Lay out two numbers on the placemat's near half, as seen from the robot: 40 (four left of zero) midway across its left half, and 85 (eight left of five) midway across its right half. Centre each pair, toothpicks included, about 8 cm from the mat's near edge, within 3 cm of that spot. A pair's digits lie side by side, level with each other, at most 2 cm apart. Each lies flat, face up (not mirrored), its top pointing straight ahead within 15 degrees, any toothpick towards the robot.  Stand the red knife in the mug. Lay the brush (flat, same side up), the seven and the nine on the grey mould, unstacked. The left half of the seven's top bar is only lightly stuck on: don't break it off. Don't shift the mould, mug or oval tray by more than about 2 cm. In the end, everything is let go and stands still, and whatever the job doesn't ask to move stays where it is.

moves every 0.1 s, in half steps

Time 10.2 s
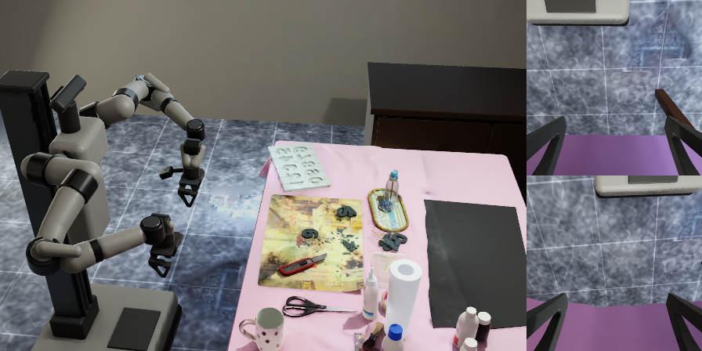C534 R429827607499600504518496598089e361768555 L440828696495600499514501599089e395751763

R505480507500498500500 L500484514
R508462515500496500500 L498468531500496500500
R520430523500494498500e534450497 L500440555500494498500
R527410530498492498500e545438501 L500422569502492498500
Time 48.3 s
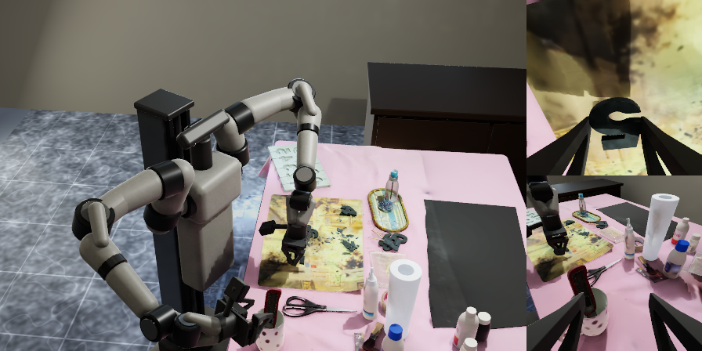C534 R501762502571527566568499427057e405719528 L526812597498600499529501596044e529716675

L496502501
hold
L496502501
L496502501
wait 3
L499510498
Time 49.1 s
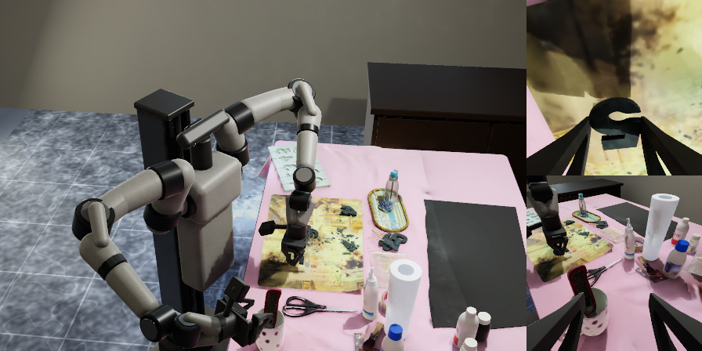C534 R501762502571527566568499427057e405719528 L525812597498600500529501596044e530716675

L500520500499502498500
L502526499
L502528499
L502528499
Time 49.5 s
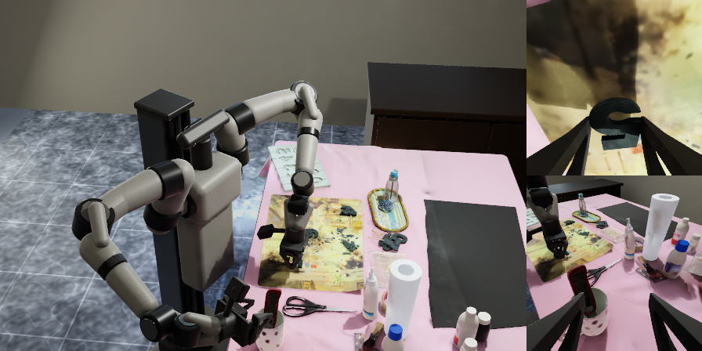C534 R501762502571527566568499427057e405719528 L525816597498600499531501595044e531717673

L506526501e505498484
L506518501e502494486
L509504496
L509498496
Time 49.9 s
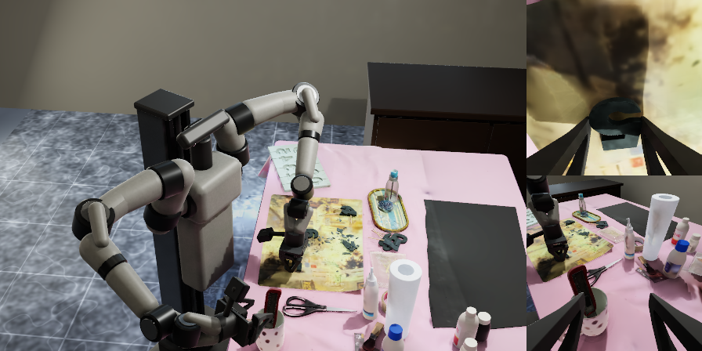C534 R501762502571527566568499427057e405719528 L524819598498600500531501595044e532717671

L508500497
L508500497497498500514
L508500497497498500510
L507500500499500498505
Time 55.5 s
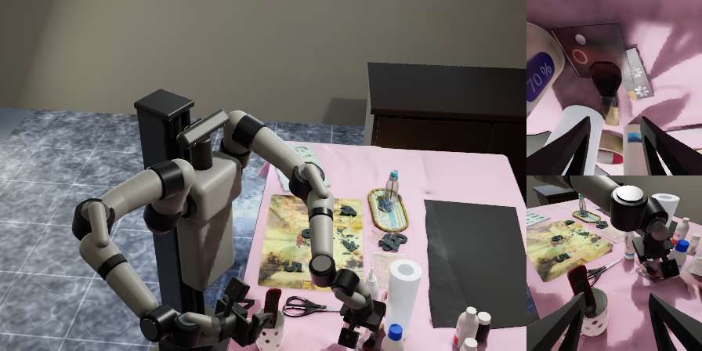C534 R501762502570527566568499427057e405719528 L570810529527595518416514552045e531740597

L499498496
L498498497
hold
hold
hold
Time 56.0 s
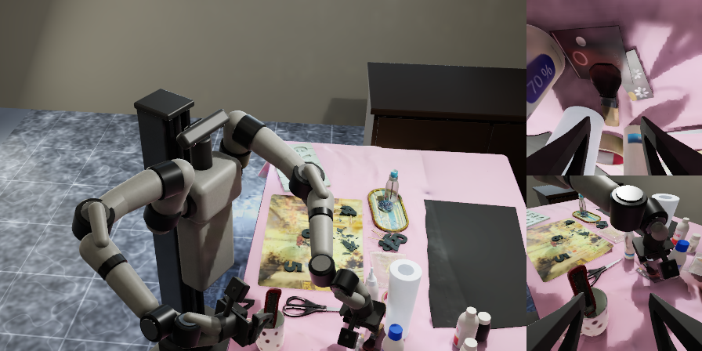C534 R501762502570527566568499427057e405719528 L570810528527595517416514553045e531740597

hold
L502510503500502500485
L506516508500502500485
L505514511501502502493
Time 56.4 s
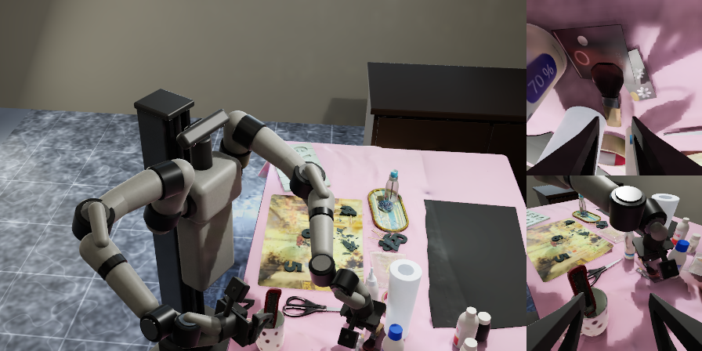C534 R501762502570527566568499427057e405719528 L570811529528595516417515553029e532740598

L505518511
L507518510
L506520508
L502512506e498496501
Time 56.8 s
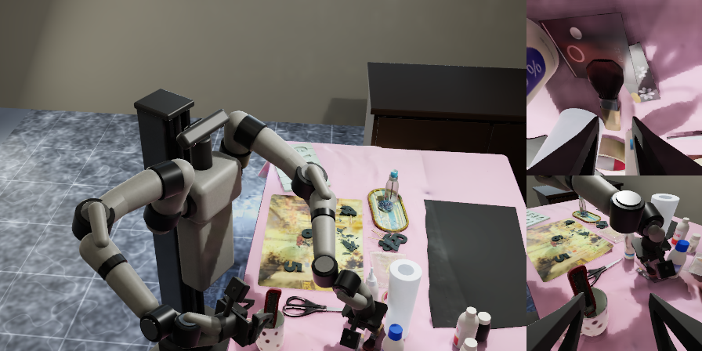C534 R501762502570527566568499427057e405719528 L571814531527595517416514553029e533741599

L504512505e497494500
L510506503
L514502499
L510504500
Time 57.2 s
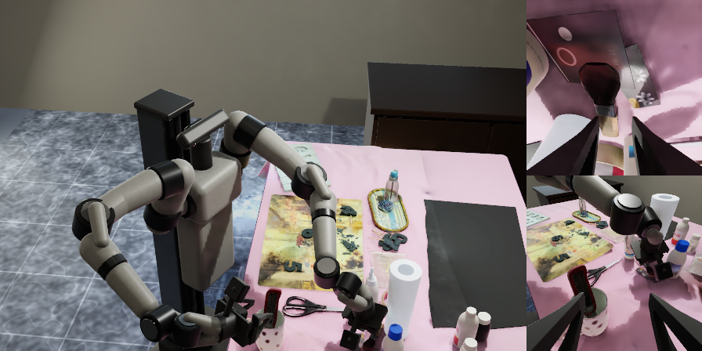C534 R501762502570527566568499427057e405719528 L572816531526595517416513553029e533741599

L507506500
L507508500
L508510501
L507510500
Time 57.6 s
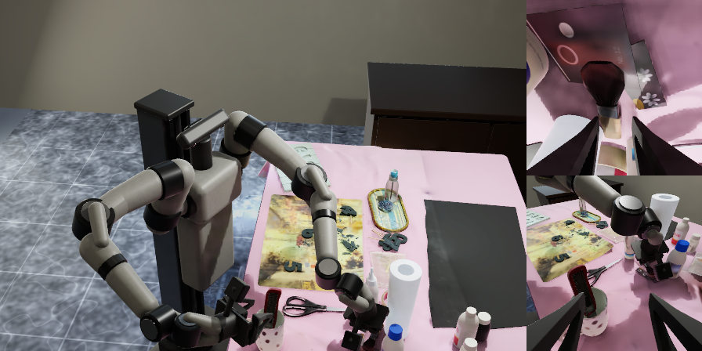C534 R501762502570527566568499427057e405719528 L573817532527595517417514553029e533742599

L507508500
L506510501
L506510501
L507510503
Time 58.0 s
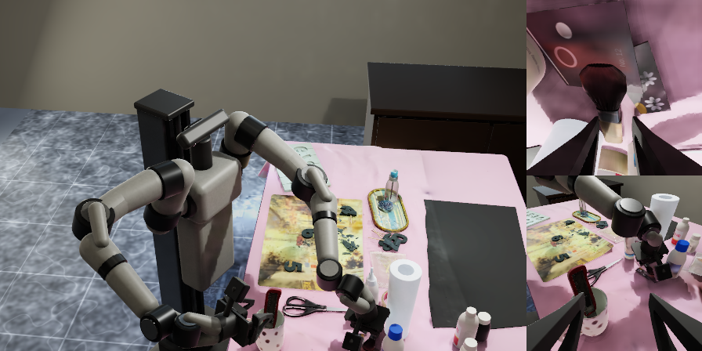C534 R501762502570527566568499427057e405719528 L574818532527595517417514554029e533743599

L510510503
L510510503
L507506503
L504504502
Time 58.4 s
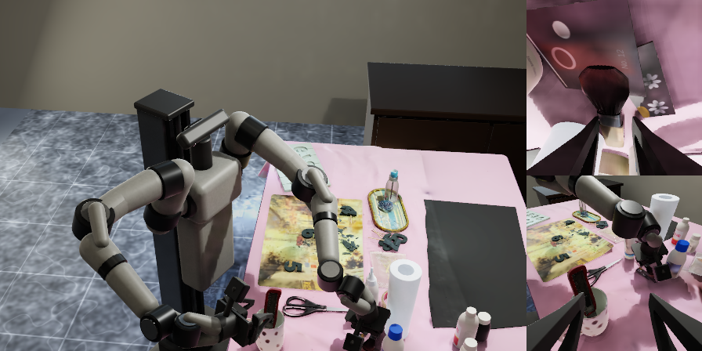C534 R501762502570527566568499427057e405719528 L574819532527595517417514554029e533744599

L504502502
L504502502
L504502502
L506502501
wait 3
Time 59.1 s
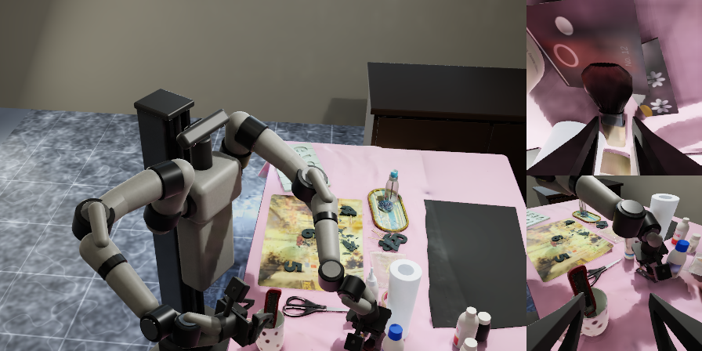C534 R501762502570527566568499427057e405719528 L575819532527595517417514554029e533744599

hold
L501502502500502500483
L498502501500502500483
L498502501500500500491
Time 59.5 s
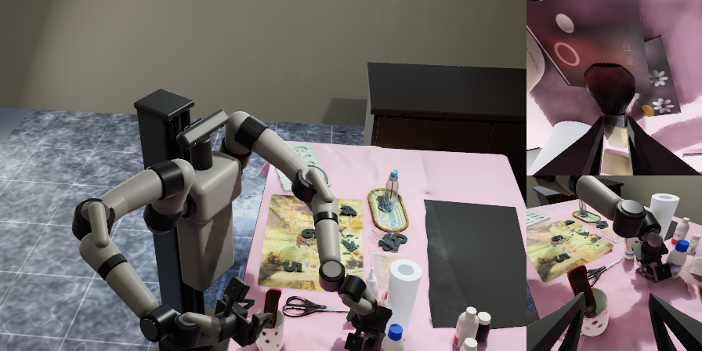C534 R501762502570527566568499427057e405719528 L575819532527595517417514554020e534744599

L497500500500500500492
L497500500500500500492
L497500500500500500492
L490496500500502500490
L482490503500504500490
L477482502500512500490
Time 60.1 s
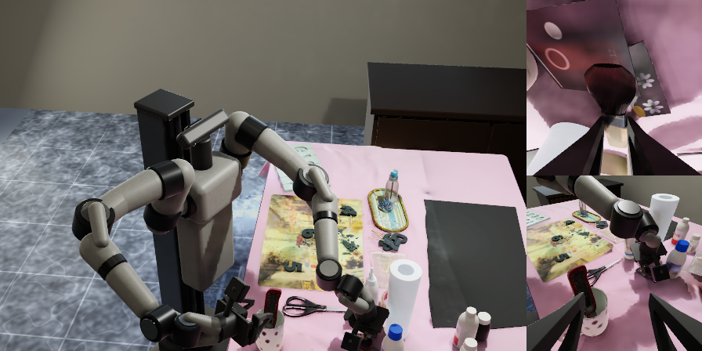C534 R501762502570527566568499427057e405719528 L573819533527595516419514556020e534743600

L474480499500518500490
L481470494500512497490
L483464490
L478450494
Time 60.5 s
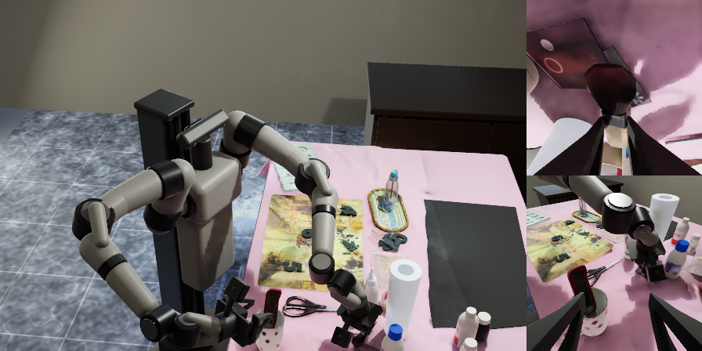C534 R501762502570527566568499427057e405719528 L568815532528595514423514562020e535739603

L473442500
L465424513
L462414530
L454402538
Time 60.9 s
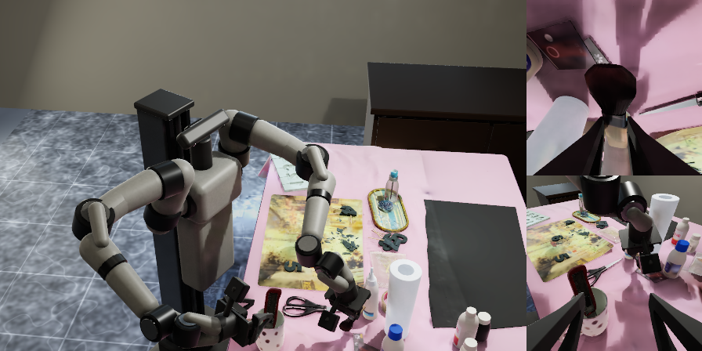C534 R501762502570527566568499427057e405719528 L559801535528595514423513562020e535729607

L452398542
L450396544
L452396542e464404539
L449396539e451404538
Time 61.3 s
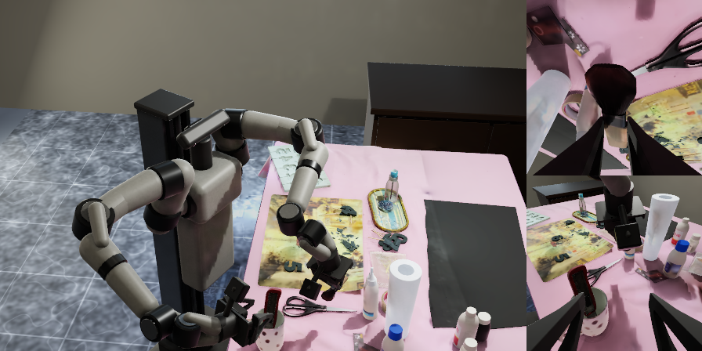C534 R501762502570527566568499427057e405719528 L548783543526595515422511562020e531714614

L453392537498498494490
L472432523
L490472507
hold
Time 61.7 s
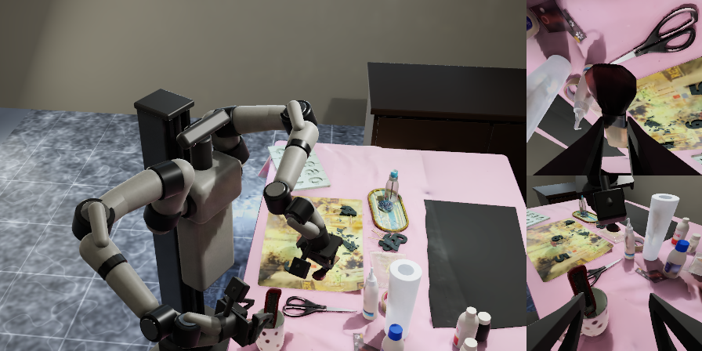C534 R501762502570527566568499427057e405719528 L543771546529595514423515562020e526704618

hold
hold
hold
hold
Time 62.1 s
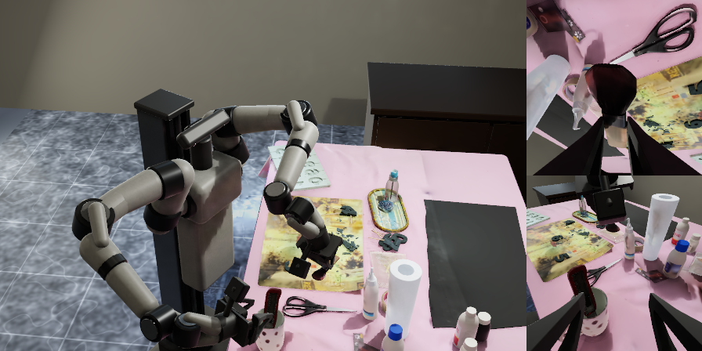C534 R501762502570527566568499427057e405719528 L543771547529595514423514562020e526704619

hold
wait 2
L509500506e502500506
L529496516499494498490e506498515
L560494535496486495490e511498529
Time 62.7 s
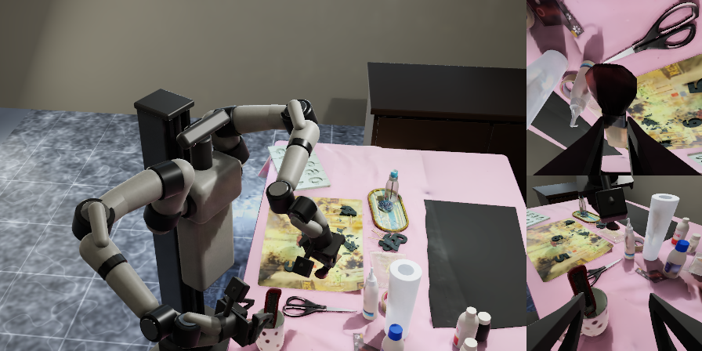C534 R501762502570527566568499427057e405719528 L546771549528595515421514559020e527704621

L590490556497478492490e515496544
L616486579497472492490e515494558
L631482602496466491490e515494571
L643478629495460489490e512494585
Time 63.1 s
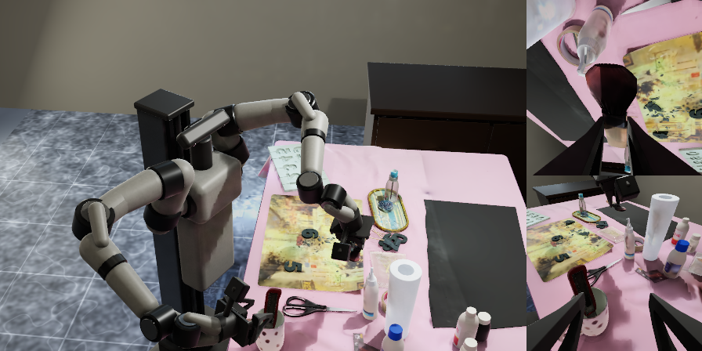C534 R501762502571527566568499427057e405719528 L568770567529594520411519541020e529703632

L644480657495456489490e507496594
L642484689495452489490e499498604
L629488718495448489490e491500613
L609492742496446491490e481504617
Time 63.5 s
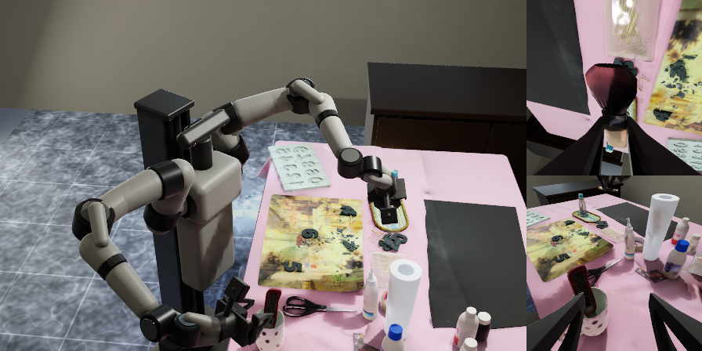C534 R501762502571527566568499427057e405719528 L594769607526592528403525507020e529704653

L583500761495444494490e470510618
L553510778495442494490e458514619
L519522785496442495490e447520618
L483534787495442496490e436524613
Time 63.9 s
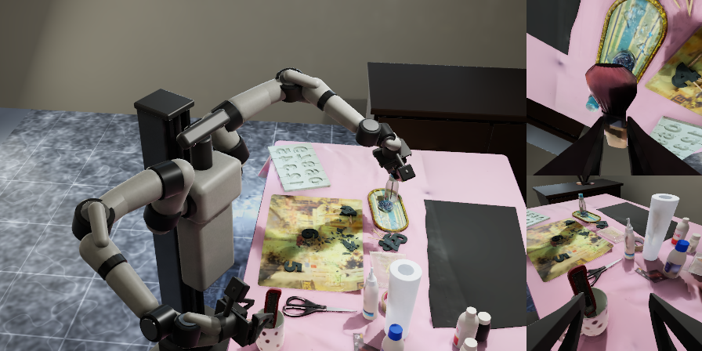C534 R501762502571527566568499427057e405719528 L602773662515593535409527468020e521707675

L450544778496444498490e426528603
L418554765496444501490e419532593
L393562741494448502490e416536581
L373570716494450502490e413538571
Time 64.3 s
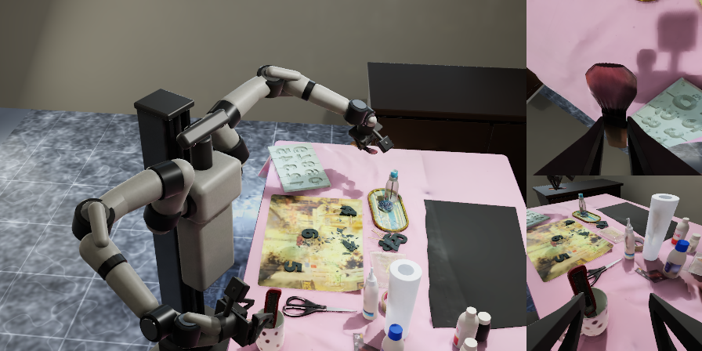C534 R501762502571527566568499427057e405719528 L584784713499594535428524435020e505713693

L356574689495452504490e412538559
L347578660495458506490e416536544
L348578630496464508490e421536535
L365562600494466502490e428534527
